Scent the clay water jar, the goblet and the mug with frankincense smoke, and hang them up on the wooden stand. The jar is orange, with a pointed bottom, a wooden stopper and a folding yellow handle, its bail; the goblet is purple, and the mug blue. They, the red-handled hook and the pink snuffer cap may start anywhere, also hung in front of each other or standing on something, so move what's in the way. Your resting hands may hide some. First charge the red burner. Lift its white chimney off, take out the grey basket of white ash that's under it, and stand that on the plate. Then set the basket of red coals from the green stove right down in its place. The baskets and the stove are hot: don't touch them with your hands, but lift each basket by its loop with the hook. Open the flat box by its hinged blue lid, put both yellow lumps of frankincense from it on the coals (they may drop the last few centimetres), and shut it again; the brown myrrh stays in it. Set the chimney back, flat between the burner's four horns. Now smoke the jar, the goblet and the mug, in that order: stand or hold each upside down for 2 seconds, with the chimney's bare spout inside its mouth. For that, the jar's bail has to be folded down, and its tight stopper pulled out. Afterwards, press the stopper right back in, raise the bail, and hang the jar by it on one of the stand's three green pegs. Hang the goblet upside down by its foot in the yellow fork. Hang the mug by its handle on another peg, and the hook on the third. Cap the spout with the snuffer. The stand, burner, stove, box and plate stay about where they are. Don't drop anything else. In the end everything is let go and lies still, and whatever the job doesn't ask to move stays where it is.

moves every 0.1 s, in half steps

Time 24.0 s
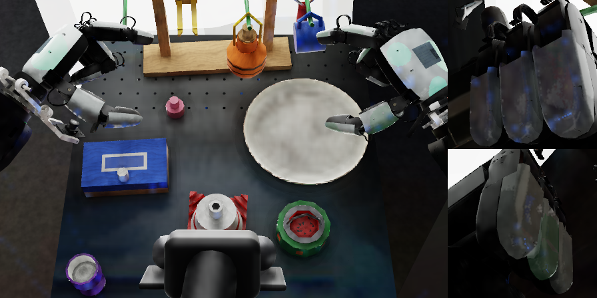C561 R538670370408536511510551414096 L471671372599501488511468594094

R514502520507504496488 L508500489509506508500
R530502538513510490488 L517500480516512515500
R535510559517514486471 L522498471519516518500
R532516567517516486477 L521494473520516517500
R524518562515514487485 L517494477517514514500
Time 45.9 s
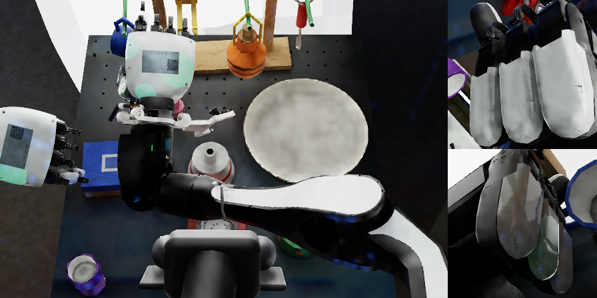C561 R468678392452545575468571437053 L438687345504600495599496485074

R499502499500500500510
R497504497500500500507
R497504497499498499506
R497504497497498500505
R500504500499500501505
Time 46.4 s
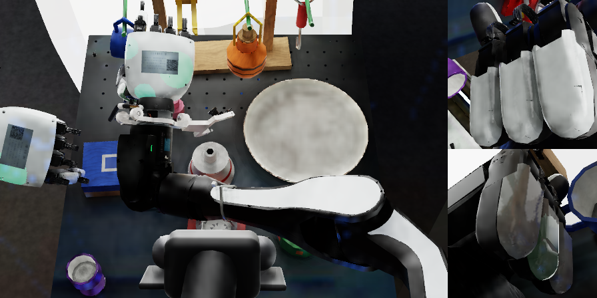C561 R468678392452545575468571437057 L438687345504600495599496485074

R500502500500500500505
R500502500500500500505
R500504500499500499505
R500504500499500499505
R499502499500498500505
R512490479500498500505
R525478460500500500505
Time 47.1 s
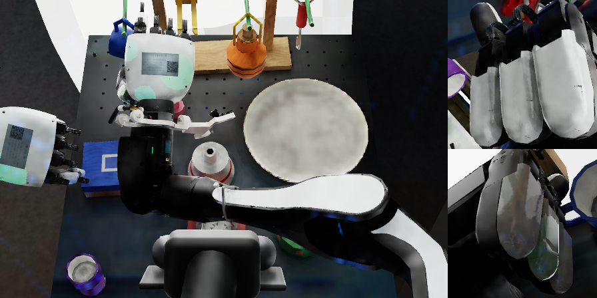C561 R469677389452545575469571437057 L438687345504600495599496485074

R537470447499500501505
R546466450
R567454473493488507496
R586446497489476511500
R608448518489480511495
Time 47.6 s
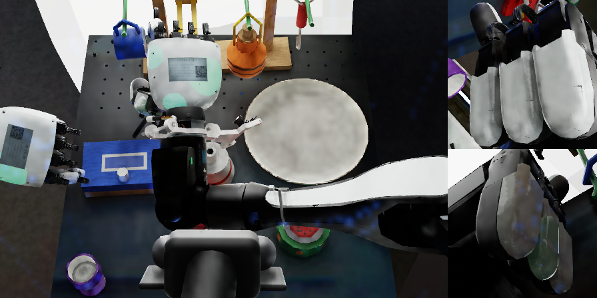C561 R477667379439546565473565429057 L438687345504600495599496485074

R618460525492488509500
R612470522492490509500
R575484514493494504500
R572486509493496504493
R574482504490492510494
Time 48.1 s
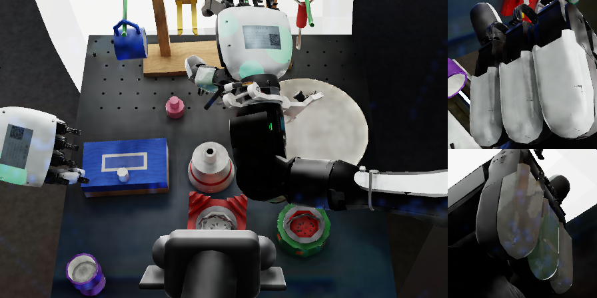C561 R494662382430544556475558422053 L438687345504600495599496485074

R586480503489490511495
R575486509493498504500
R579488507493500504493
R575488500489494511494
R585488499487492513495
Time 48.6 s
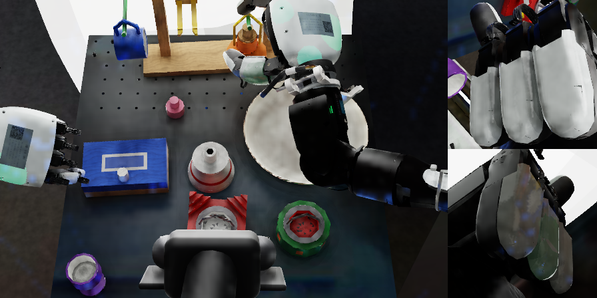C561 R508658382421540546476548415047 L438687345504600495599496485074

R575492506494500506500
R577496510493502507500
R578498509487498513500
R589502508483494514500
R574502510492500506500
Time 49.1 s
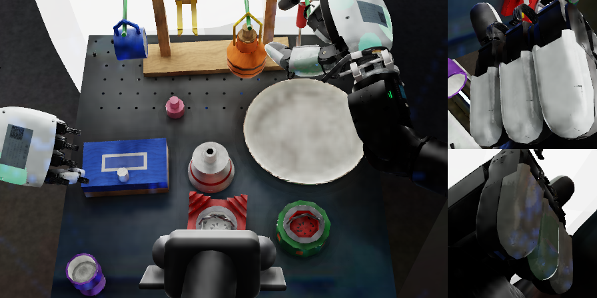C561 R523656383414534539474537411046 L438687345504600495599496485074

R577512521490504504500
R571518524485500513500
R574526527480496514500
R577534541480500509500
R572544550480502506500
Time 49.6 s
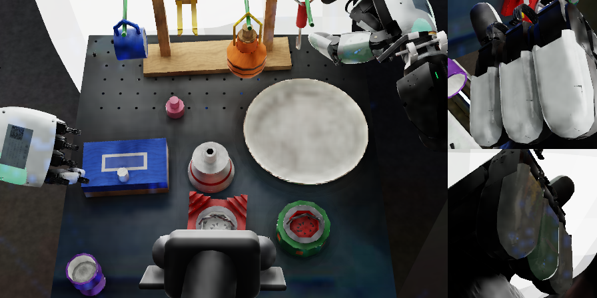C561 R538660390410527533472522406046 L438687345504600495599496485074

R557550550480500509500
R532560548480500506500
R513564544482500502500
R498556537485498504500
R492548528487496502500
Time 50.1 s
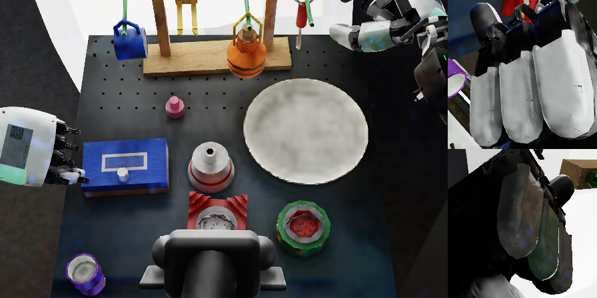C561 R545670400408525530471507405046 L438687345504600495599496485074

R493536518492498500500
R492528514494500500500
R489526511494500500500
R487524510494498500500
R487522507494498503500
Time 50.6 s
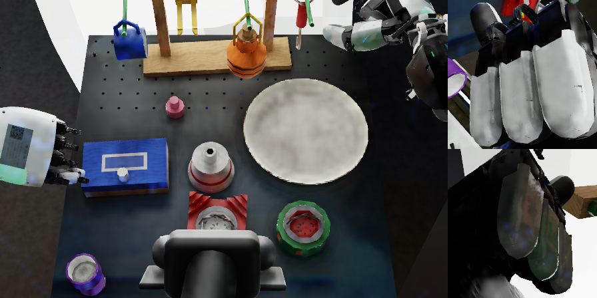C561 R543675404407525529471503404046 L438687345504600495599496485074

R490520507
R492520506496500499500
R490520507494500500500
R490516504
R494510503
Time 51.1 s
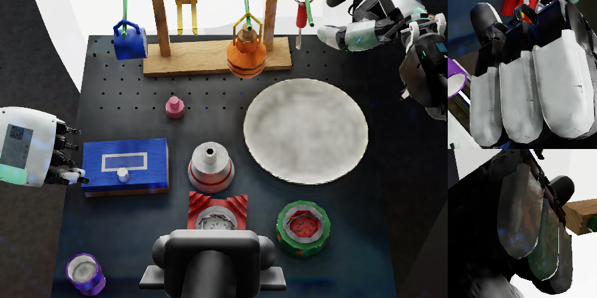C561 R542678405407525528471501404046 L438687345504600495599496485074

R497508500
R499506499
R500506497
R500506497
R500506497
R500506497
R499504499
R501504499
R501504499
R500504500
R499504499
R499504499
R499504499
R499504499
R499504499
R500504497
R499504499
R499504499
R499504499
R499504499
R499504499
R499504499
R499504499
R499504499
R477510503
R456516511
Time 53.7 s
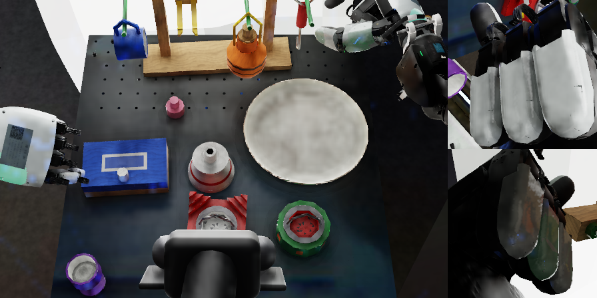C561 R541679406408526528471501404046 L438687345504600495599496485074

R445516511
R446512509
R455508509
R462506511
R476502507
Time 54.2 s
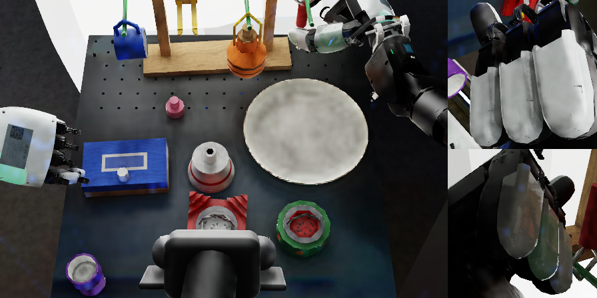C561 R531683408407526527471500404046 L438687345504600495599496485074

R486500503
R497498503500500500462
R501498501500500500462
R501498501500500500474
R501498501500500500493
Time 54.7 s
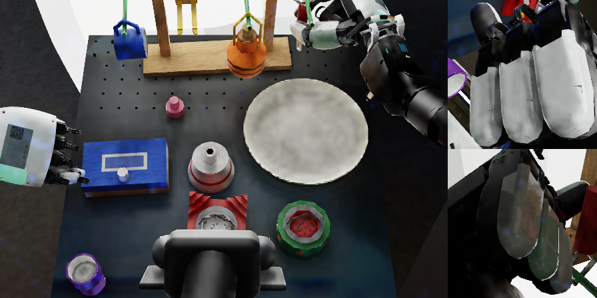C561 R530683408407526527472500404012 L438687345504600495599496485074

hold
hold
hold
R501488501
R501476501
R501478501
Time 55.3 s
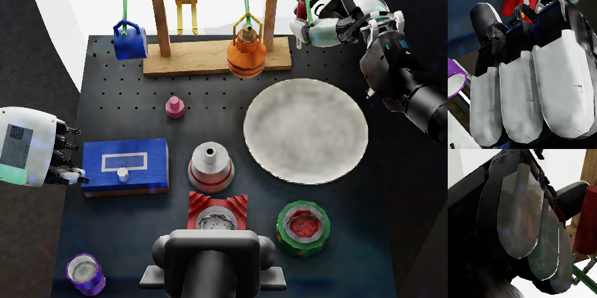C561 R530681409407526527472499404011 L438687345504600495599496485074

R504486501
R507496479
R506498456
R509498442
R516498440
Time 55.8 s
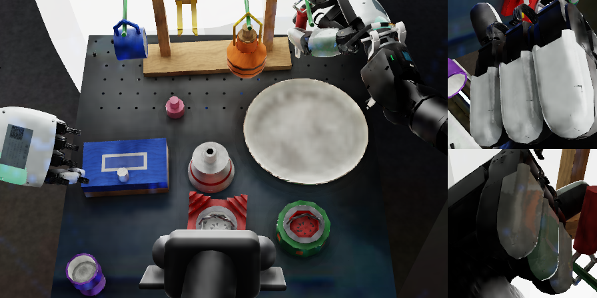C561 R529680401407526526473499404011 L438687345504600495599496485074

R516496463
R516496469
R512498467
R512498464
R510500476
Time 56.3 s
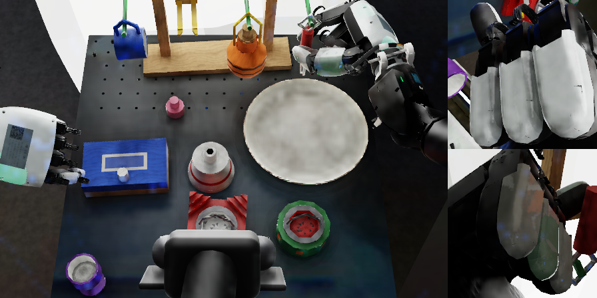C561 R530680393407525527472499404011 L438687345504600495599496485074

R510498481
R510498484
R508498483
R508500483
R508500483
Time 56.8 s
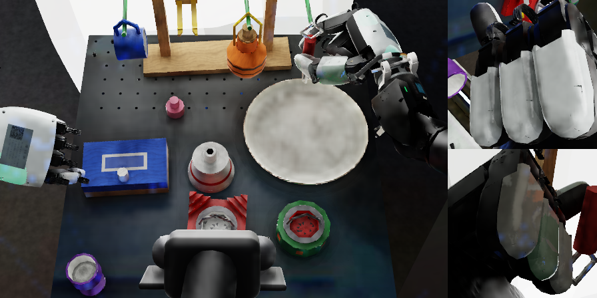C561 R531680389407525527472499404011 L438687345504600495599496485074

R508500483
R507498487
R507498493
R506498497
R506500500
